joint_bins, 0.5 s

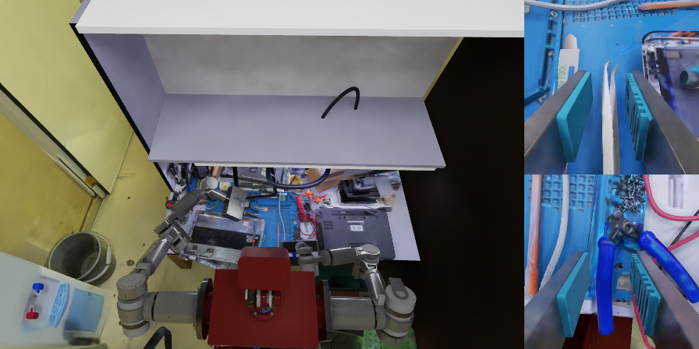R joints 145 -86 2 111 34 -103 -86, 317 -130 47, 38 2 -93, 8 -100 1, 30. L joints -137 -91 142 -37 -88 62 87, 465 57 28, -9 -75 -66, -99 12 0, 23. Camera -91 -9 1328, 51 3 -86, 3 -100 -1

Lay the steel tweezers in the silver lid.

128 128 128 128 128 128 128 104 128 126 126 134 128 128 132 63
